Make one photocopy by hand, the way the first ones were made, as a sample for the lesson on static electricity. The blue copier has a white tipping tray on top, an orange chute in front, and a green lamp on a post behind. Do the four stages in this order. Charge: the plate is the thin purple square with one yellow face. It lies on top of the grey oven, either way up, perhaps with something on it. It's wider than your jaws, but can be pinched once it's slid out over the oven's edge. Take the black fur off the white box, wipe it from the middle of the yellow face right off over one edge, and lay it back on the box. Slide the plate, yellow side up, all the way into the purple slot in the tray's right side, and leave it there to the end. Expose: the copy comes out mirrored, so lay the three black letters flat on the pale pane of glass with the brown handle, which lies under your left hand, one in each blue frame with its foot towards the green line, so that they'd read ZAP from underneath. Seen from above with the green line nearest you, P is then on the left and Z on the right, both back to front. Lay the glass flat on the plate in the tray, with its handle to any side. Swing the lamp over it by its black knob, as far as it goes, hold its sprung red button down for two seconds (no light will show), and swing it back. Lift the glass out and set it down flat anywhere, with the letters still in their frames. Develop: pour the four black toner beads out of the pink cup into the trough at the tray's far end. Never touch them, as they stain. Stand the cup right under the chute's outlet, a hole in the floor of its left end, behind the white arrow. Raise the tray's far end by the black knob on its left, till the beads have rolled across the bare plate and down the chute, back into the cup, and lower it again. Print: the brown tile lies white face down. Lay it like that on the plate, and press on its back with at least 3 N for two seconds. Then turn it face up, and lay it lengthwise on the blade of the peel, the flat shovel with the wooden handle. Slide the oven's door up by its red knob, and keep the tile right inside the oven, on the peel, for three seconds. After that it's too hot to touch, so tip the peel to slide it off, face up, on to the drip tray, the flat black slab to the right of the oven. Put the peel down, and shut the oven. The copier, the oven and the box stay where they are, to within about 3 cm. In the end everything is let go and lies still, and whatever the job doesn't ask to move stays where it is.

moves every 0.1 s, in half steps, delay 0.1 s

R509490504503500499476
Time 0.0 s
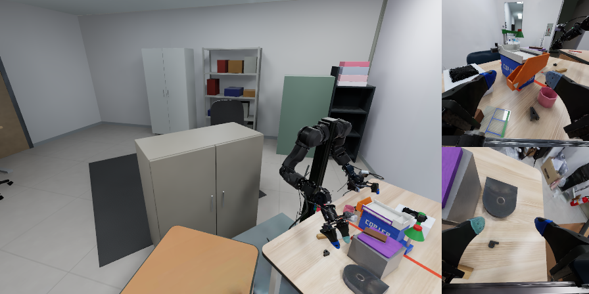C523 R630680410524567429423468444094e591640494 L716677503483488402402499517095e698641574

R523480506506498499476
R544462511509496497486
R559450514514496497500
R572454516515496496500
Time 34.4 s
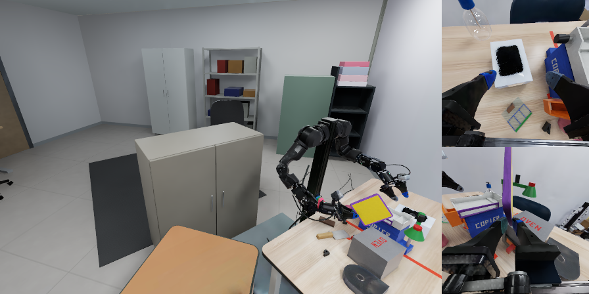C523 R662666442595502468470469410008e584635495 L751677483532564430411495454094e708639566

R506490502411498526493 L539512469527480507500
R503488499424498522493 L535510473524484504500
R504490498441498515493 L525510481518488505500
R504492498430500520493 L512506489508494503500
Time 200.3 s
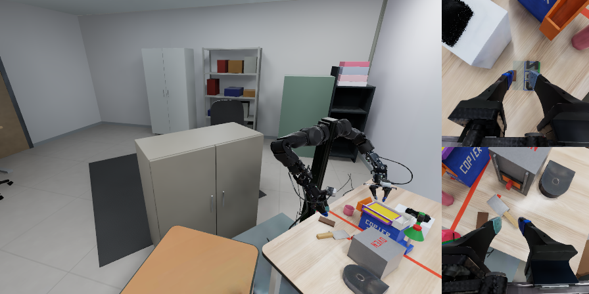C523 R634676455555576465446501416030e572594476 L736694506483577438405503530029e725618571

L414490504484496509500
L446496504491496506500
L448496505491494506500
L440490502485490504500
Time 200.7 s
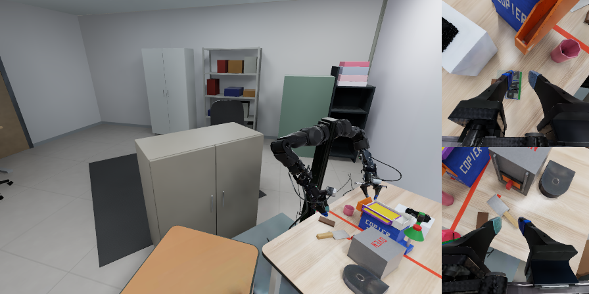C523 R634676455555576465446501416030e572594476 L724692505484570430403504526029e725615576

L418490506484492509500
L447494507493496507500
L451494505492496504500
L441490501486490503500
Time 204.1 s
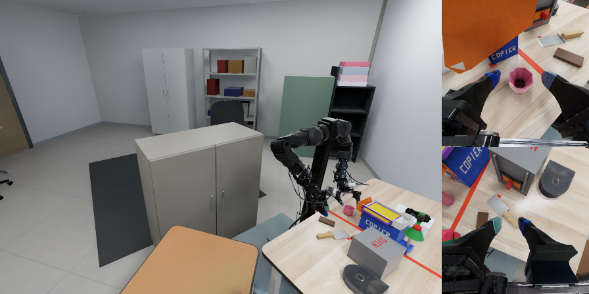C523 R634676455555576465446501416030e572594476 L690698497492542410400500509079e709635574

L500530500
L497524501
L499520502
L499518502
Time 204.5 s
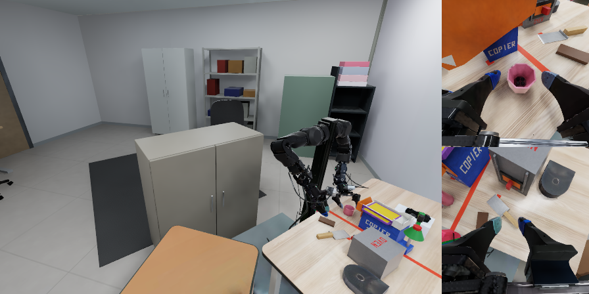C523 R634676455555576465446501416030e572594476 L690703496492542410400500509079e707638572

L499518502
L497516501
L499516502
L499514502
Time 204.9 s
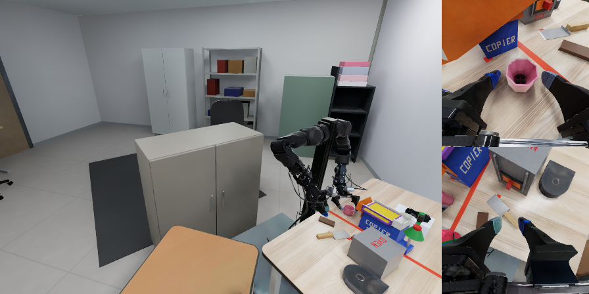C523 R634676455555576465446501416030e572594476 L690706496492542410400500509079e706639571

L499508502
hold
hold
hold
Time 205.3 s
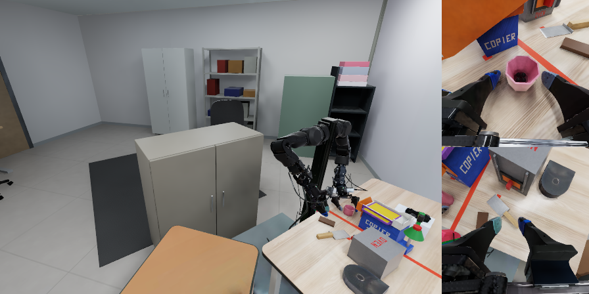C523 R634676455555576465446501416030e572594476 L691707497492542410400500509079e705640570

L499500502500502500494
L500500500500502500494
L502502501500500500488
L502502501500500500488
L499502502500500500488
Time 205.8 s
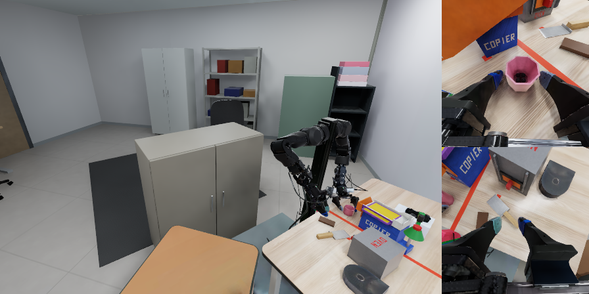C523 R634676455555576465446501416030e572594476 L690707497491542410400500510064e705640570

L500500500500500500488
L500500500500500500488
L500500500500500500488
L500500500500500500488
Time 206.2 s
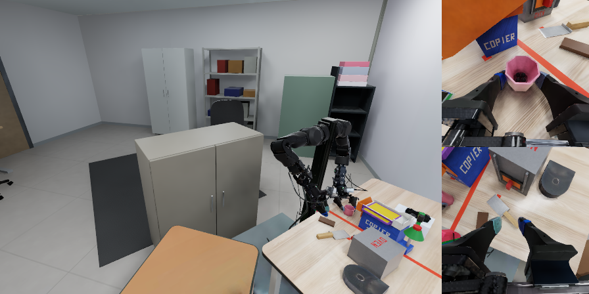C523 R634676455555576465446501416030e572594476 L690707497491542410400500510050e705640570

L500500500500500500488
L500500500500500500494
L500500500500500500494
L500500500500500500494
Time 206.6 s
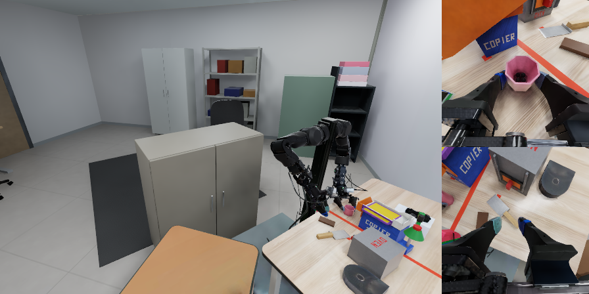C523 R634676455555576465446501416030e572594476 L690707497491542410400500510050e705640570

L500500500500500500504
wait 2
L500496500
L500492500
L499474502
L502460504
L499432497504494508500
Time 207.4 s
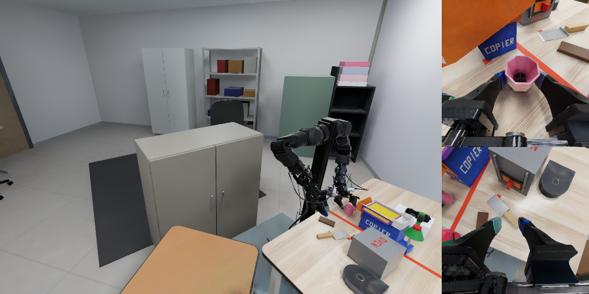C523 R634676455555576465446501416030e572594476 L690703496490541409401500511050e708637572

L496410492509488516500
L495390482508484523500
L493386478511480527500
L492384477511480527500e515466525
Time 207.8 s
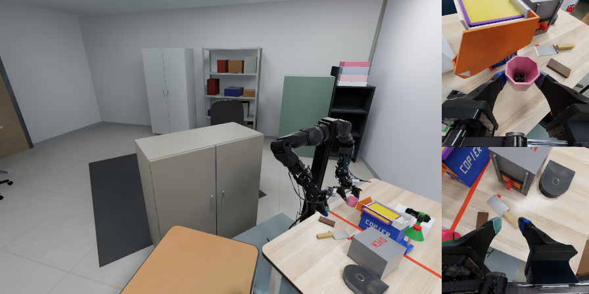C523 R634676455555576465446501416030e572594476 L690685494495549413401486498050e713629577

L490384479511480527500e509474518
L501394471512478528500
L501402464512480528500
L517432444507482522500
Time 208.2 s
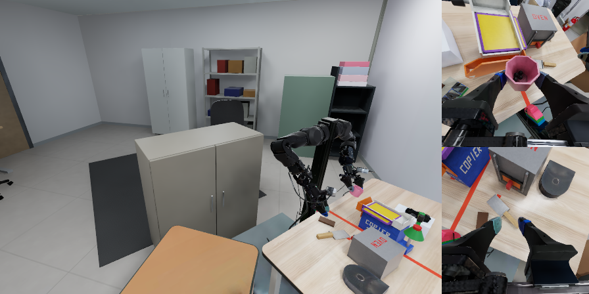C523 R634676455555576465446501416030e572594476 L690666490498559420407469480050e715627577

L523462431504486519500
L531486438506486516500
L535494439507486515500e482542449
L534502436509486516500e478542441
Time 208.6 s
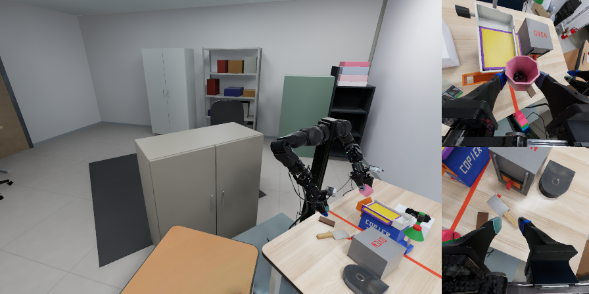C523 R634676455555576465446501416030e572594476 L694662477496563423414458470050e715633567

L538502431507484515500
L540502432507486515500
L537502433509486516500
L537502440508486513500
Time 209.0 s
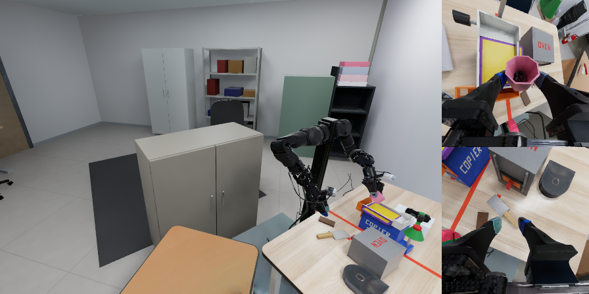C523 R634676455555576465446501416030e572594476 L700663464497567426422452460050e713638555

L523500460503492509500e482512459
L519502469504492508500e478514468
L519502469503492509500
L518502471504492508500
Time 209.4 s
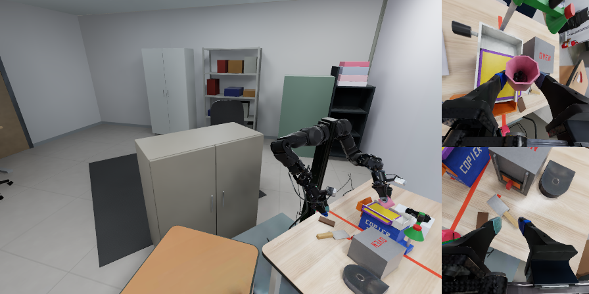C523 R634676455555576465446501416030e572594476 L704664456496570428427449454050e711640546

L520498475503492507500
L511498481503496507500
L510500485502496504500e484506481
L510498485502496504500e481508482
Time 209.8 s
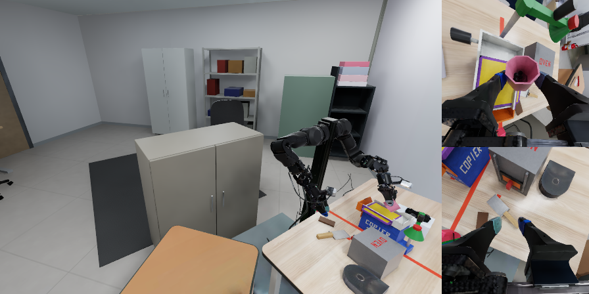C523 R634676455555576465446501416030e572594476 L707663452497571430430448451050e710640541

L506500485501496506500
L507504490501496506500
L509498487499496504500
L507496493
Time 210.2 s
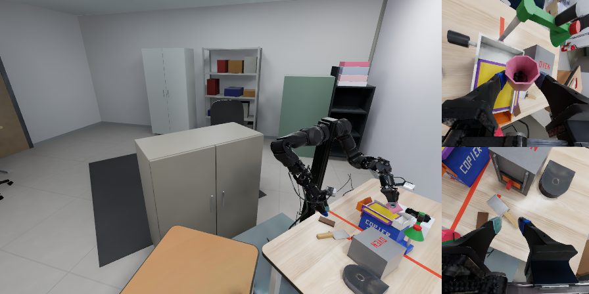C523 R634676455555576465446501416030e572594476 L708664449496572431433447449050e708640538

L503496495
L501496498
L501496498
L501496498
L501496498
L503496499
L501496498
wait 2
L500498500501500506500
L500500500502500511500
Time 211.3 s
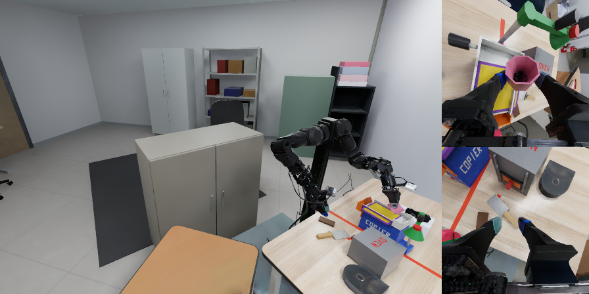C523 R634676455555576465446501416030e572594476 L708664449496572431434446448050e708640537

L503500499504500519500
L503502499505500525500
L504502498504498529500e491500484
L504504498506498533500e488500482
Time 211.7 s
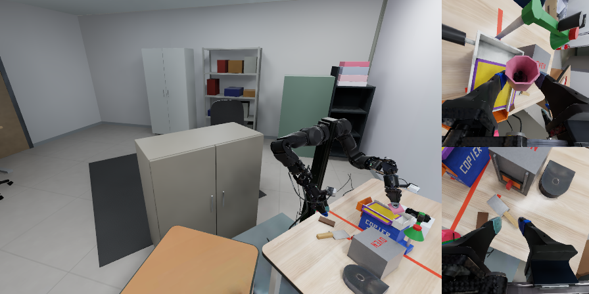C523 R634676455555576465446501416030e572594476 L708664449483572433443437447050e708639535

L504506498506498531500
L506508499505498525500
L502508501506500523500
L500506500506500523500
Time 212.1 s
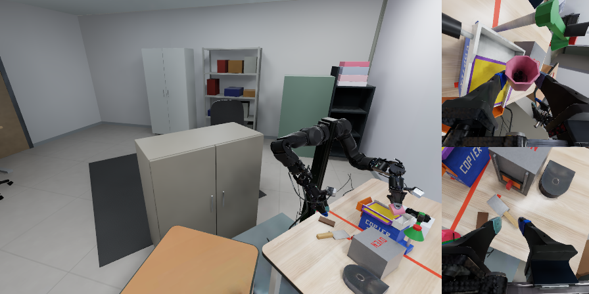C523 R634676455555576465446501416030e572594476 L708666449470570436456430444050e707639532

L503506499506500523500
L503506499505500525500
L504508501506498523500e494494481
L503508499506498523500e493492478
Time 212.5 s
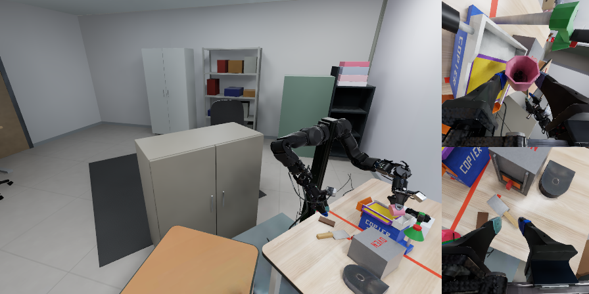C523 R634676455555576465446501416030e572594476 L709667449459567438468426441050e708637529

L501506498504500522500
L506506499504500522500
L506504499504500522500
L503504499505500521500
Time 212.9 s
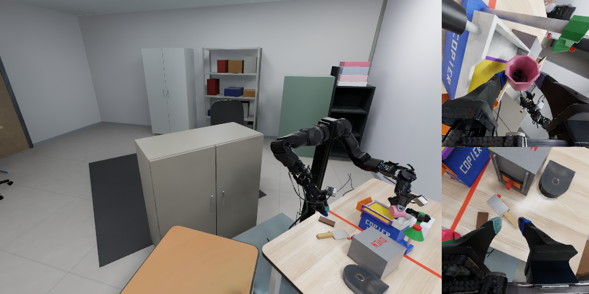C523 R634676455555576465446501416030e572594476 L709669448449562441479424439050e708634525

L503504499505498521500
L503502499504498522500
L502502501503500514500
hold
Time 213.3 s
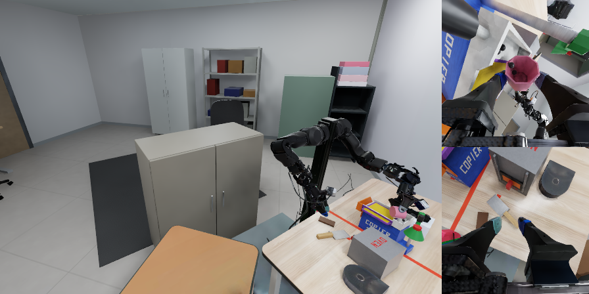C523 R634676455555576465446501416030e572594476 L710670448442557442489424436050e709631522

hold
L498496499
hold
hold
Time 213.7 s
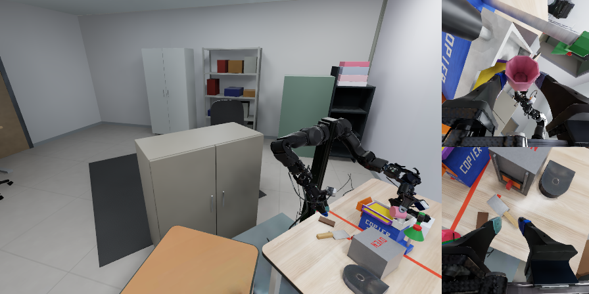C523 R634676455555576465446501416030e572594476 L710670448442557442489424436050e710631522

hold
hold
L497492501499500494500
L497486501498500489500
L499478509495500479500
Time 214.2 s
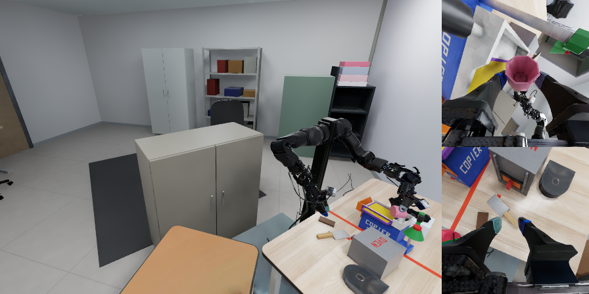C523 R634676455555576465446501416030e572594476 L709666447443557441487423438050e709632524

L499480519495500472500
L503488546491504467500
L503496566488506468500
L505508567494504474500
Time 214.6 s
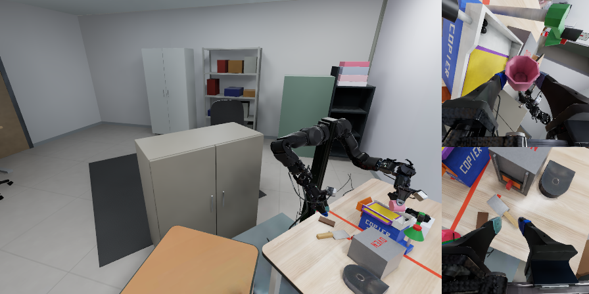C523 R634676455555576465446501416030e572594476 L709663455453563438471423444050e708638533

L502504564493504475500
L505500569489504473500
L507502568493502475500
L507502568491504474500
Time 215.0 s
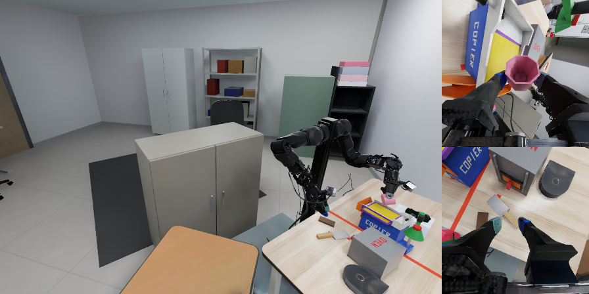C523 R634676455555576465446501416030e572594476 L709663468461566436458425449050e707642548

L506500572488506472500
L505504569493502475500
L502500567493504475500
L503498570489506473500
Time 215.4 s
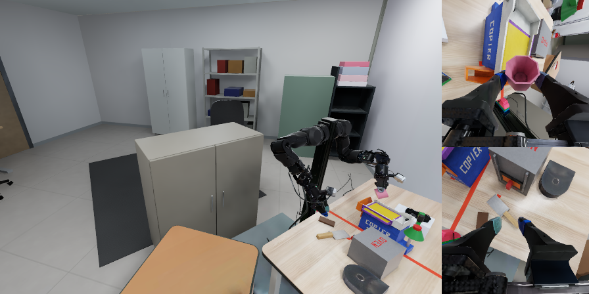C523 R634676455555576465446501416030e572594476 L710663481471567432443431456050e703642564

L505500567493504475500
L502504567491504474500
L501506572489506470500e443480575
L502510557494504477500e451484553
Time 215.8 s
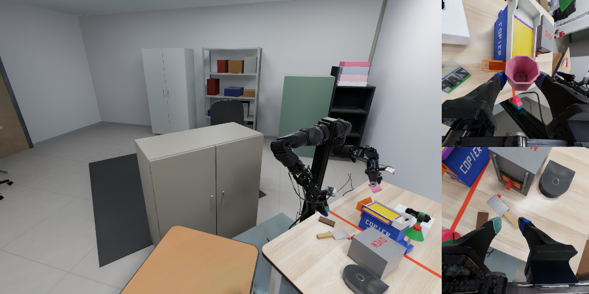C523 R634676455555576465446501416030e572594476 L711664495481566428429440464050e697639578

L504524539493502475500
L504540537488504468500
L498562535488506468500
L501572523487506469500
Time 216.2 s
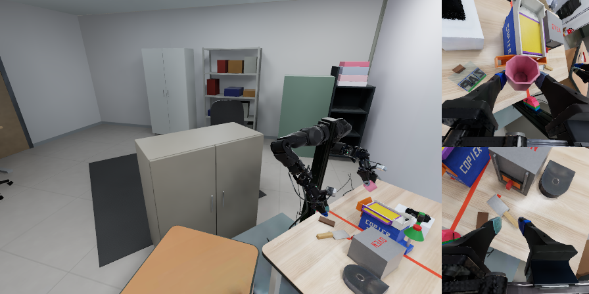C523 R634676455555576465446501416030e572594476 L713670501493562422415455472050e687637586

L497550515494502484500
L494552513496504485500
L497560508488508472500
L492556512496504485500
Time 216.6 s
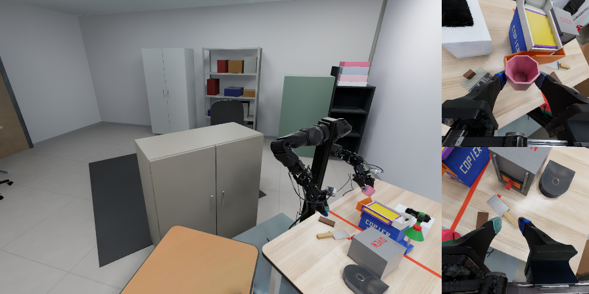C523 R634676455555576465446501416030e572594476 L714681503502556417407471478050e682636587

L492554512494504484500e507496505
L499558509486506471500e516500501
L493554514498506482500
L498546510499506484500
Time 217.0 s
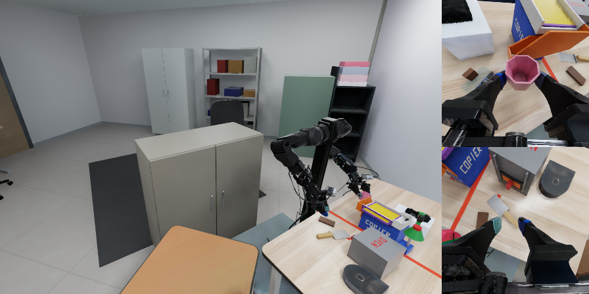C523 R634676455555576465446501416030e572594476 L713692505506552415404481481050e682637586

L503540502489506478500
L498552510494506481500
L494534508498504489500
L498522496497502493500
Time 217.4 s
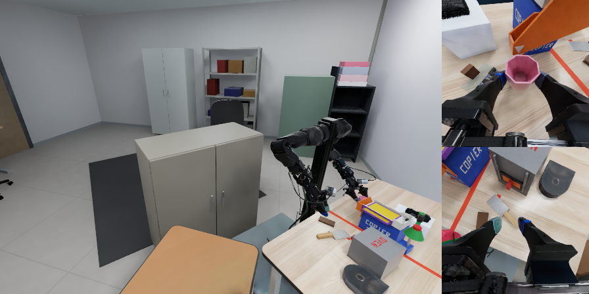C523 R634676455555576465446501416030e572594476 L714699506510546412401494485050e683639583

L500520490496502495500
L497522491498502496500e516508484
L497518493499502494500e515506489
L497514493499504494500
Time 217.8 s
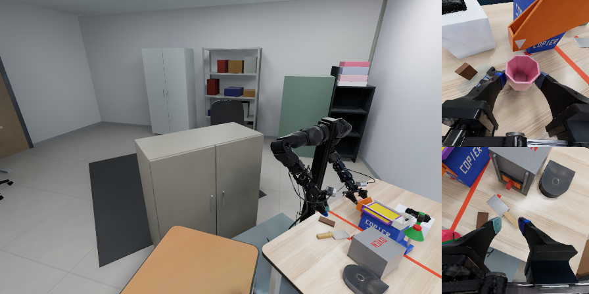C523 R634676455555576465446501416030e572594476 L714702504512544411401496485050e685641580

L502514497499502494500
L501514496
L498514496498504496500
L498508496
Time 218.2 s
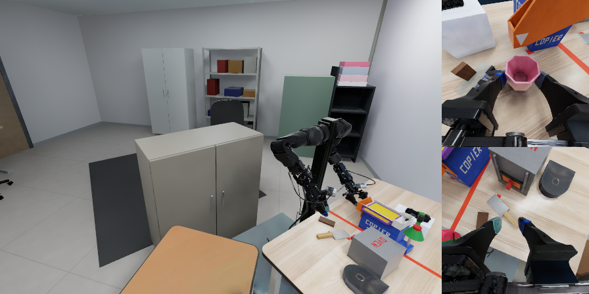C523 R634676455555576465446501416030e572594476 L716705503512542410401499486050e686642578

L496504499
L496500499
L494500498
L494500498
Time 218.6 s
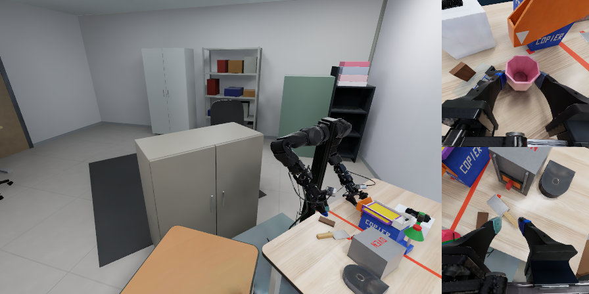C523 R634676455555576465446501416030e572594476 L716706503512542410401500486050e687643576

L494498498
L496500499
L496500499
L494498498
L496500499
L496500499
L496500499
L496500499
L494498498
L497500491
L499502484
L502502472
L505504465
L506502463
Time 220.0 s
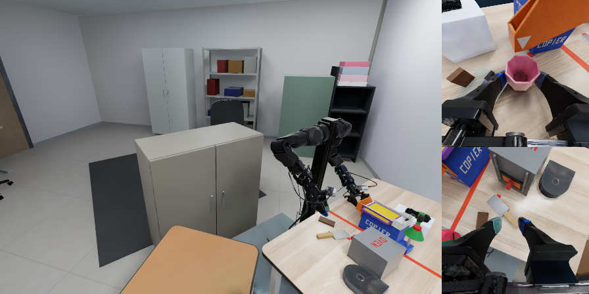C523 R634676455555576465446501416030e572594476 L717706498513542410401500486050e688644574

L504500469
L502502477
L499502480
L496502485
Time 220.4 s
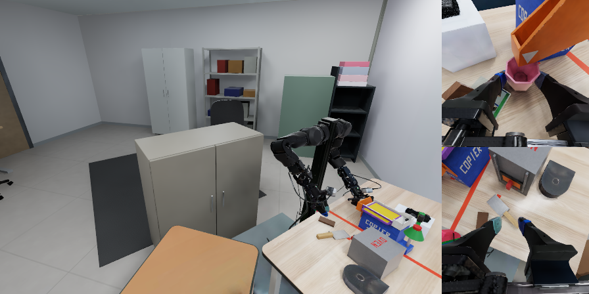C523 R634676455555576465446501416030e572594476 L719706493513541410401500486050e689646570

L496506488
L496510488
L498510489
L498508489
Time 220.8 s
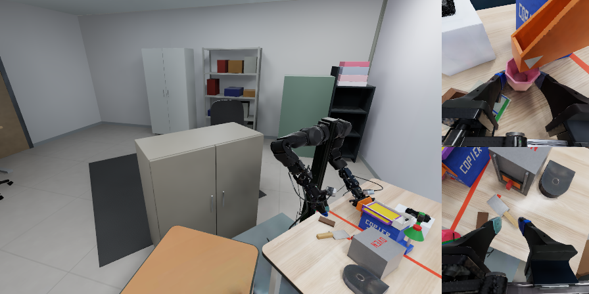C523 R634676455555576465446501416030e572594476 L720707490513542410401500486050e690646567

L495506494
L493504500
L493504503
L494502501
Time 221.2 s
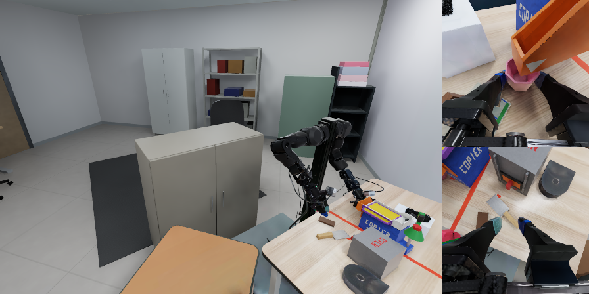C523 R634676455555576465446501416030e572594476 L720707490513541410401500486050e690647566

L494502501
L494502501
L494502501
L494502501
L494502501
L494502501
L494502501
L494502501
L493502500
L494502501501504498516
L494502501501504498516
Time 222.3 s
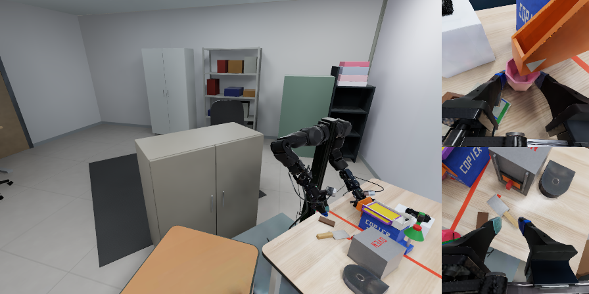C523 R634676455555576465446501416030e572594476 L720707490513541410401500486054e690647566

L494502501501502498511
L494502501
L494502501
L493504503
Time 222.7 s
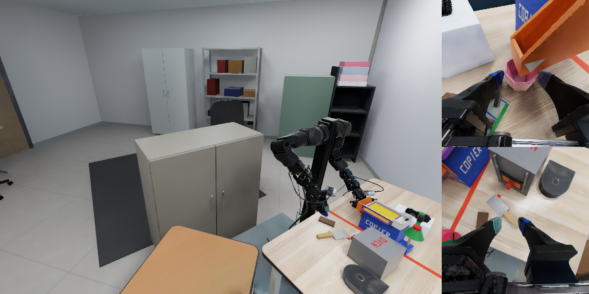C523 R634676455555576465446501416030e572594476 L720707489513541410401500486065e690647567

L493502503
L493502503
L493502503
L494502505
L493500510
L487496525
L485494539
L486490559502502497500
L488482570502504494500
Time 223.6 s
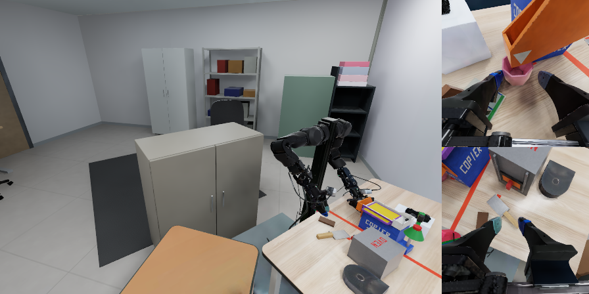C523 R634676455555576465446501416030e572594476 L716706495511541410401500488065e688645571

L491486552501504496500
L508468527501510484500
L518446513499518470500
L525438513501522464500
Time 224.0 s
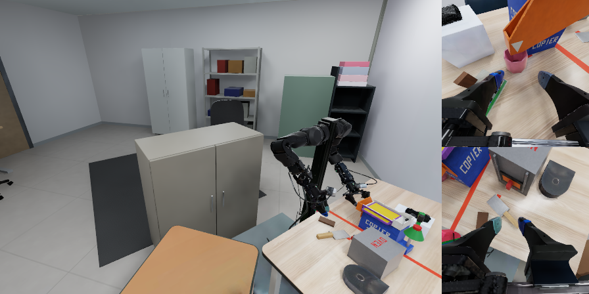C523 R634676455555576465446501416030e572594476 L717699502509540409401511495065e689640580

L521442512502522465500
L520440509501522464500
L520440509502522465500
L520442506501522467500
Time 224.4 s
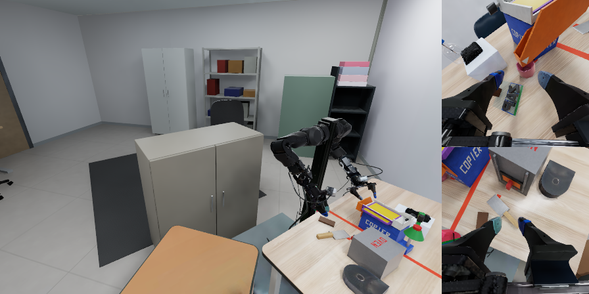C523 R634676455555576465446501416030e572594476 L721687504505539408407535510065e694634586

L521444505500522466500
L520452492502522465500
L519456479502522465500
L520468453501522467500
